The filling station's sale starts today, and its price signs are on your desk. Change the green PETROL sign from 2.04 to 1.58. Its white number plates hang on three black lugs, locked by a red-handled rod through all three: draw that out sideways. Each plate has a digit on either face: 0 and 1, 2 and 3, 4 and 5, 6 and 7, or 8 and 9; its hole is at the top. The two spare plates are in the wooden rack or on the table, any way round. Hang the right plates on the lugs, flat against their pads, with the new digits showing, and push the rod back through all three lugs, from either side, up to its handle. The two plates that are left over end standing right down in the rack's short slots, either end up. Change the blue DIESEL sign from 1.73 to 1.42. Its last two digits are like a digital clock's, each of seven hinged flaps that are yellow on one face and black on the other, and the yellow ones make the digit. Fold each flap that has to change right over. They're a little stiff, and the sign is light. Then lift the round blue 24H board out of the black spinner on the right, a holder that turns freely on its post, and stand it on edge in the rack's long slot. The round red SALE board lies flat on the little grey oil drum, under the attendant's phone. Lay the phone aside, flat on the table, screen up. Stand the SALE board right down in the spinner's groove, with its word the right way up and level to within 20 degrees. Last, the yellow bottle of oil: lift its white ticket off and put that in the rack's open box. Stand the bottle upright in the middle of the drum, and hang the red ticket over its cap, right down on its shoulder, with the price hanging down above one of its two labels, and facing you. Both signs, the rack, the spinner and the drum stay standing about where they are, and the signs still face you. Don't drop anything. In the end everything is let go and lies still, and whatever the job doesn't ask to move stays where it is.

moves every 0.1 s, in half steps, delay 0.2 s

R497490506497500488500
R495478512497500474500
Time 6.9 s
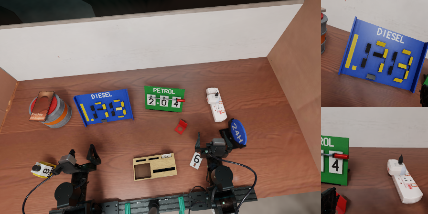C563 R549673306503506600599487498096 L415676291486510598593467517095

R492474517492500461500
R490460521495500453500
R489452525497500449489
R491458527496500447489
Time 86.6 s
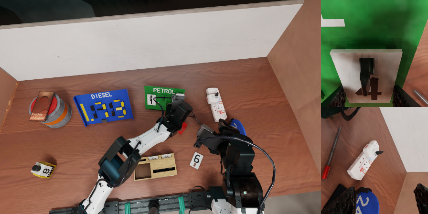C563 R551655306501550587533418547058 L516702353510557582599500488043

R496494502500498502500 L493462449
R494490501 L492460445
R504490500490490499500 L487456438499510492490
R512488497480484496500 L483454438495524487490
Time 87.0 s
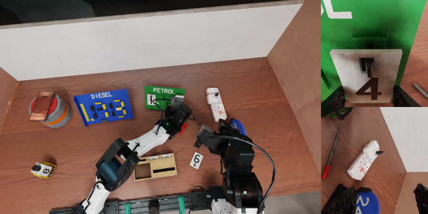C563 R551655306501550586533418547058 L515701350510556582599501488043

R506488499476474499500 L491450439494538481490
R488490499477462506500 L502450442494546479490
R470492495480456516500 L506462442496552481490
R458492494484454522500 L509474439496554483490
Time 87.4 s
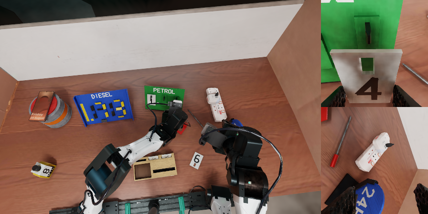C563 R555657305499563577532427560058 L514697341522557579597494477043

R446488494489454527500 L513478433498558484490
R442486494491456531500 L516474429500558482490
R439486491492460535505 L514466427504560482490
R437484491494464538505 L512464423506560483490
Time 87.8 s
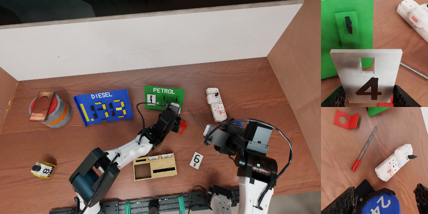C563 R552661304479574564528442577058 L515695335546555570588485455043

R433482489494466540505 L511460421508560483490
R429478486492466541500 L509460416510558481490
R431476487492468541500 L507464414512558481490
R431476487491470543500 L503468412512558483490
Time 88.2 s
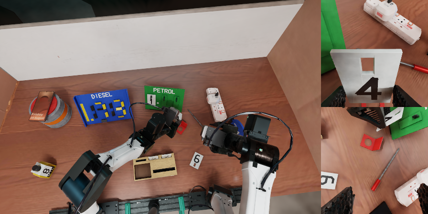C563 R544664301455575549524457587064 L516692328568547556571479433043

R429482482489474545505 L500474409512558485490
R428486478485476547505 L496474409514558483490
R428486476483478548505 L494472407516558482490
R430488476479478548500 L490470406516556482490
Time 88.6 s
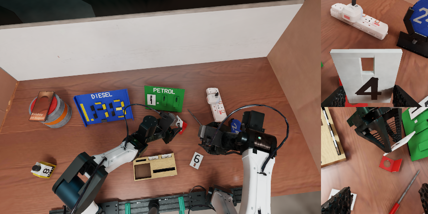C563 R535665299436569535521472594068 L517689319584538539549478416043

R436490479479482548500 L488458410520556480490
R443490484481486546500 L489448418522552480490
R457488487486492537500 L489452432518540484490
R465488488491494531500 L489460436516536486490
